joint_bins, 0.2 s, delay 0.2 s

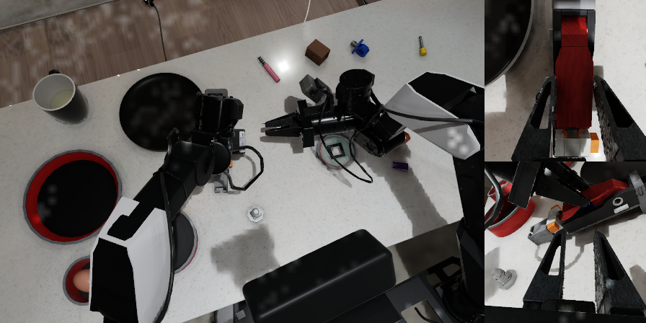R joints 9 123 -49 -68 61 8, 424 -122 78, 31 94 -17, 80 -35 -49, 21. L joints -43 137 -123 29 22 -8, 462 -20 57, 50 -22 -84, -39 -92 0, 29. Camera 186 51 718, 29 -13 -95, -41 -91 0

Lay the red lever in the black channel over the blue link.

128 128 128 128 128 128 52 128 125 135 124 128 128 0
